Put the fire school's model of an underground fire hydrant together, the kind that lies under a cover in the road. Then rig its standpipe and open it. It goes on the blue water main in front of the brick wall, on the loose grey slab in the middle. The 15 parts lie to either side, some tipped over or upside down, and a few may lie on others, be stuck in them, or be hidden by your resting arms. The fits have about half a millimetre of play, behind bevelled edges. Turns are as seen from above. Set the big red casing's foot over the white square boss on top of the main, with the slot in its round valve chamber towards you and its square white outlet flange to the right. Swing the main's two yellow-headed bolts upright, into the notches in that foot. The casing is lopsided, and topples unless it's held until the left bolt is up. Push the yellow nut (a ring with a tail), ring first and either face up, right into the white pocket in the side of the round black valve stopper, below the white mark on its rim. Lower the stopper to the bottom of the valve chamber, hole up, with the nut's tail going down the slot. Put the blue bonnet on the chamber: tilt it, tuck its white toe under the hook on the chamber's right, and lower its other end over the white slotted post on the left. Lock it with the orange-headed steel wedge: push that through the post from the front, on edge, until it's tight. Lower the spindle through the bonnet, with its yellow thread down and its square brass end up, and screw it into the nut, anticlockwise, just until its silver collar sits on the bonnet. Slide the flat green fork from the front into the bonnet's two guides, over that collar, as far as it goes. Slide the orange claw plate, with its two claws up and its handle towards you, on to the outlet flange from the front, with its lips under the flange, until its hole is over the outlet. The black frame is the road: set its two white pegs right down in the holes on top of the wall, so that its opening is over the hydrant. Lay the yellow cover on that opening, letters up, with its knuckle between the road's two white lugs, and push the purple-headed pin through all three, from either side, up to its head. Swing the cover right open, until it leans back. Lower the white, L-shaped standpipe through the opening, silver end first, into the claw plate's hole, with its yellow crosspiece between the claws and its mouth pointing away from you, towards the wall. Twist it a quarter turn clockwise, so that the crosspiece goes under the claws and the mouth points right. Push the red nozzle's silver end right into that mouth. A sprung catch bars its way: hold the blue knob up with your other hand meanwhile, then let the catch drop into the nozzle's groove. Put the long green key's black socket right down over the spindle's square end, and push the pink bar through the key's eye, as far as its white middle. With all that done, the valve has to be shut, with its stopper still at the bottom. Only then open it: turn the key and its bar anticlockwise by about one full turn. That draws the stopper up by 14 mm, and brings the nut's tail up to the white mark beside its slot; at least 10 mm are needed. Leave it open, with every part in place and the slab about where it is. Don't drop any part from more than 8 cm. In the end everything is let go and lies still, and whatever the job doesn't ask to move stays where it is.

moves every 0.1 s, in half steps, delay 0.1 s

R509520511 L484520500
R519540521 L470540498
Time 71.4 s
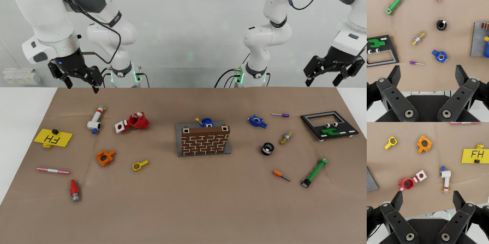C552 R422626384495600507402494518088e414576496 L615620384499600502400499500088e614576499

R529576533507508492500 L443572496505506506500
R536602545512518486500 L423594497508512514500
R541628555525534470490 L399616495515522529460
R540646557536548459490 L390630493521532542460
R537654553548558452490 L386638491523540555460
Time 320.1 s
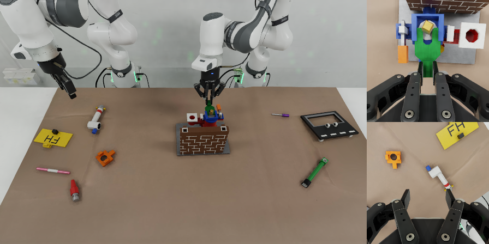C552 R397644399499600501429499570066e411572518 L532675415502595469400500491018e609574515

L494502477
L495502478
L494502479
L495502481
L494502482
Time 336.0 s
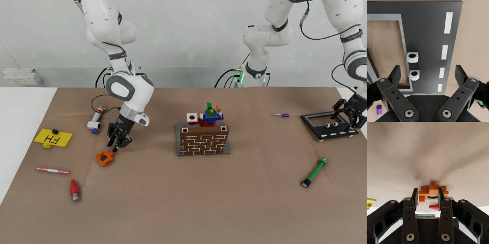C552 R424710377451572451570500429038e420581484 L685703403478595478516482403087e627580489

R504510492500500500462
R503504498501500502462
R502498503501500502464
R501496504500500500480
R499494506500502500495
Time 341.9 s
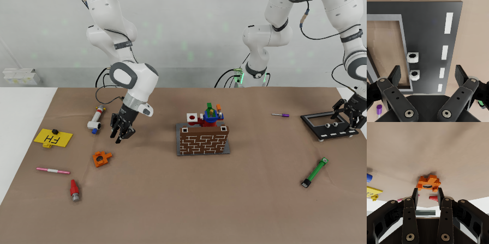C552 R429698381451573452569500428038e420577494 L685703403478595479516482403087e627580489

hold
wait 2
R498514488501512502500
R497524480501526502500
R499530473501534502500
R502536468500538500500
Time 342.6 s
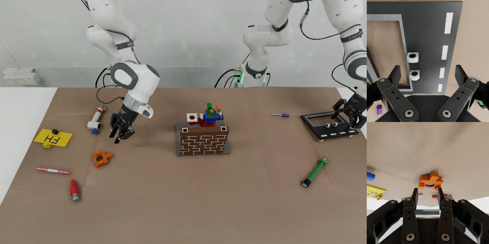C552 R428698381447573456564501423038e420578492 L685703403478595479516482403087e627580489

R503540465497536500500
R501540463497534500500
R502532470496524498500
R503522478496514498500
R502514486496508498500
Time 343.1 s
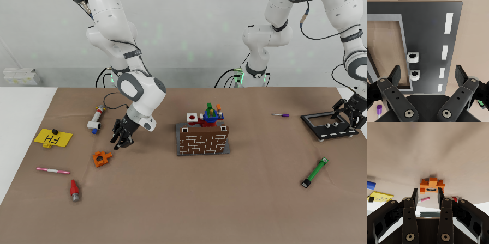C552 R428703377439573468549503413038e424582482 L685703403478595479516482403087e627580489

R499508493494506499500
R498504494494506499500
R499504496494506499500
R501504494
R501504494
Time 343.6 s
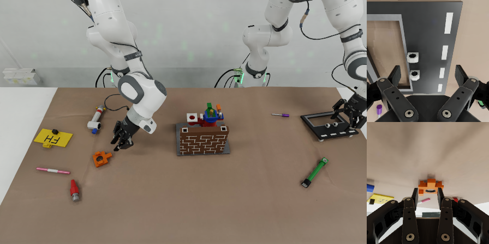C552 R428703376439572469547501412038e424583480 L685703403478595479516482403087e627580489

R501504494
R499502496
hold
hold
hold
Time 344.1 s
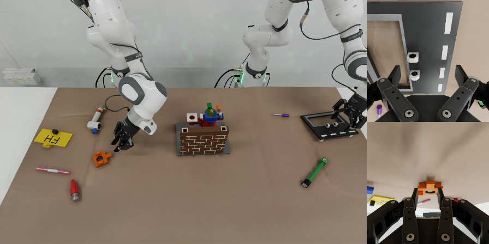C552 R428704376438572469546501411038e424584479 L685703403478595479516482403087e627580489

hold
R484514492
R469530484
R464536480
R465538479
R473536478
R475530479
R484520482
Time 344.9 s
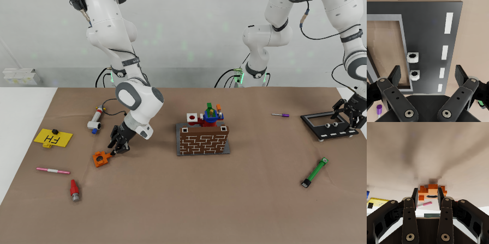C552 R423709374437572470545502411038e424586476 L685703403478595479516482403087e627580489

R489512486
R496506488
R497502490
R497502492
R496502495
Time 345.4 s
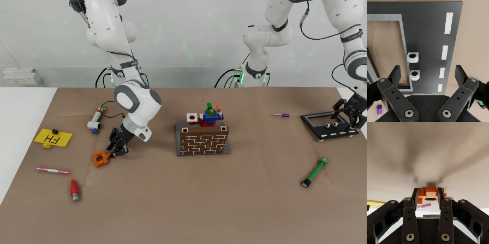C552 R422711372438572469546501411038e424587474 L685703403478595479516482403087e627580489

R497502500500500500462
R498502501500500500462
R501502502500500500463
R501502502500500500480
R501502502500500500482
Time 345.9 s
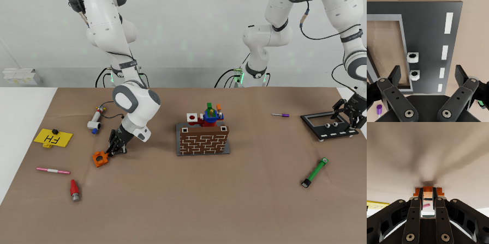C552 R421711372438572468546500411019e423587475 L685703403478595479516482403087e627580489

R501502502500500500482
R501502502500500500482
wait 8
R501476502
R501452502
R508412507
R516374513
R547358547506490498490
R576356580508480497490
R601384614510468497490
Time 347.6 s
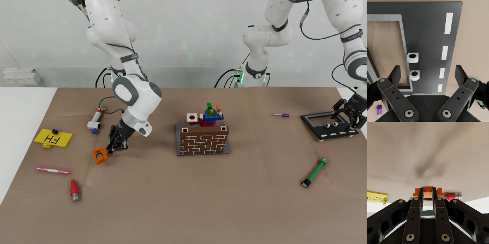C552 R426699371440572465549498413019e423583481 L685703403478595479516482403087e627580489

R609410641512462496490
R609434654512454496490
R609448654512450496490
R605458649510444497490
R603460646508442497490
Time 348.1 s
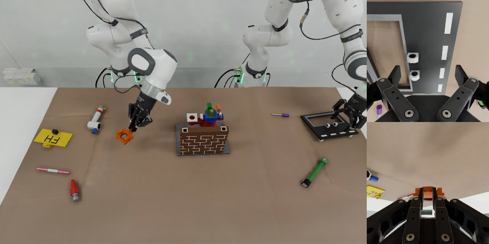C552 R451687391454576453571500430019e422575502 L685703403478595479516482403087e627580489

R603464643504440499490
R603464640503440500490
R604466637498440501490
R606466633497442502490
R606466628495446504490
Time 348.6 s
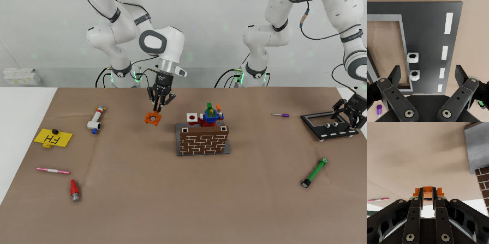C552 R477685414477577440593499463019e418573521 L685703403478595479516482403087e627580489

R608466621494448505490
R614466609491454505490
R619466599491458505490
R607468551491470505490
R597466503492480503490
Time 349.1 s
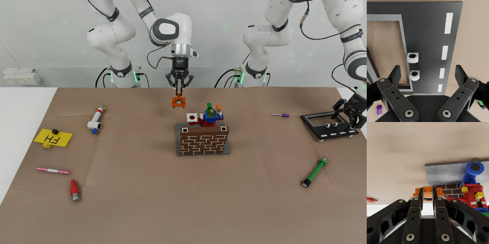C552 R501683437497574433600499494019e416573528 L685703403478595479516482403087e627580489

R567470452495490504490
R540482422498496504490
R520492415
R511494420
R508492445
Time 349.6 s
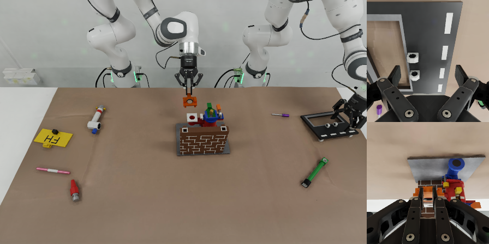C552 R511680432501573431600499500019e421573523 L685703403478595479516482403087e627580489

R508486465
R507482479
R504480486497496502490
R502478486495496504490
R502480486495496504490
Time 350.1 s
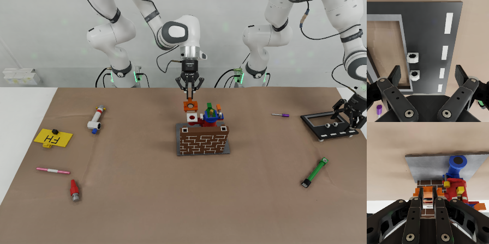C552 R512681428500573432600500500019e423573518 L685703403478595479516482403087e627580489

R500482487
R498486491
R496490495
R494494499
R496496501
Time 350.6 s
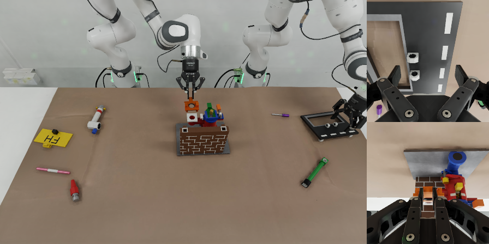C552 R513679426501573431600501502019e423573518 L685703403478595479516482403087e627580489

R494496502
R494496502
R497496502
R497496502
R497498502
R498498504
R498500504
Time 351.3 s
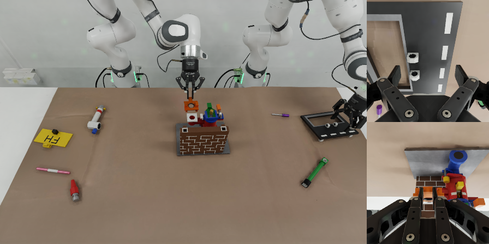C552 R512679426500572431600501501019e423573519 L685703403478595479516482403087e627580489

R498502504
R497502502
R497504502
R497504502
R497504500
R499502496
R501500492502500499490
R503500488
R503500485504500499490
R505500483
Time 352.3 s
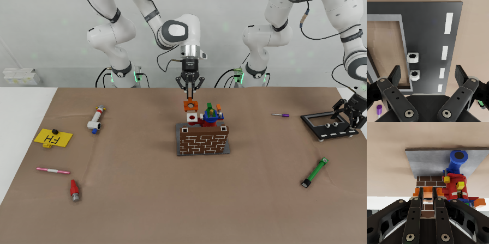C552 R512679425500572431600501501019e423573519 L685703403478595479516482403087e627580489

R508500481
R511500481
R515500483
R514502486
R516502488
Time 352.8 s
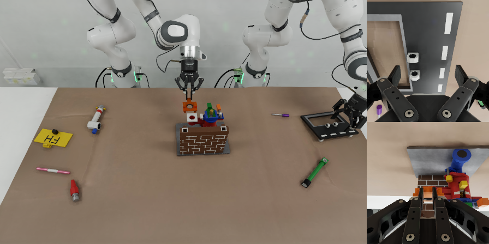C552 R511678424499572431600502501019e423573519 L685703403478595479516482403087e627580489

R516502488
R516502488
R515504490
R513510494
R510512497
R507512499
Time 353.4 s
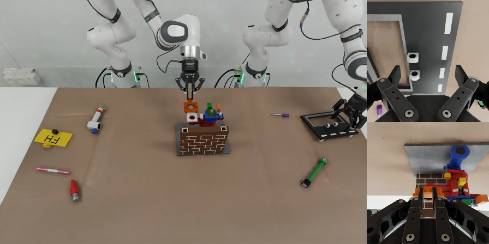C552 R512678423500572431600501502019e423573518 L685703403478595479516482403087e627580489

R504506502
hold
R500498503
R498496504
R498498504
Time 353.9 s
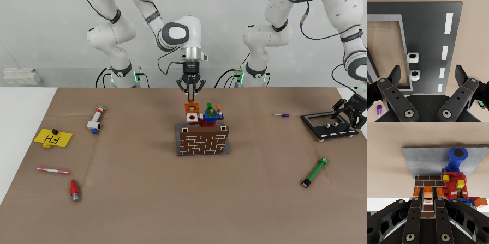C552 R513679422501573432600501502019e424573516 L685703403478595479516482403087e627580489

R497498500
R498496497
R498496494
R497498492
R498498491
R497500490
R498500488
R499500486
R499500486
R499500486
R499500486
R499500486
R499500486
R497500487
R497500487
R497500487
R498500491
R498500494
R496498498
R497498502
R497498505
R496498508501502502490
R495498509
R493498508
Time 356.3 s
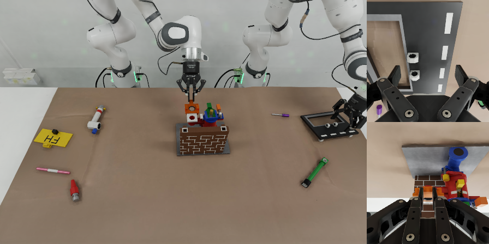C552 R513679422501574433600501502018e424573515 L685703403478595479516482403087e627580489

R492498506
R492498506
R492498506
R492498506
R492498506
R492496506
R493496508
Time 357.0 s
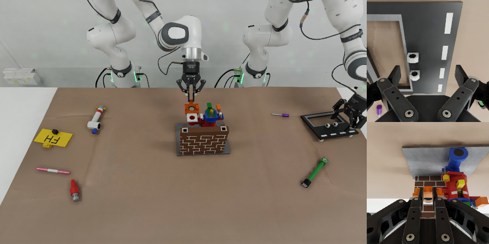C552 R513679422500574433600501501018e424573516 L685703403478595479516482403087e627580489

R495496507
R495496507
R495496507
R498496507
R498498507
